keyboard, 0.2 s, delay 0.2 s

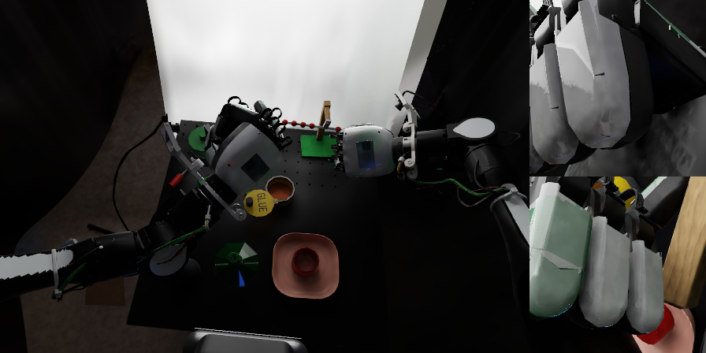R 198 635 425, -3 98 17, 100 4 -2, 17, tips 39 93 68, 39 50 73, 24 75 5, 40 72 -8, 55 71 -20. L -39 467 383, 0 47 88, 84 -47 25, 64, tips 15 -117 83, 16 -28 86, 14 -73 18, 31 -74 7, 48 -74 -3. Camera 740, 1 86 51, 100 -1 0

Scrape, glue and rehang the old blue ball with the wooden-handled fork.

R> a3 r1 w6 x17 L> z6
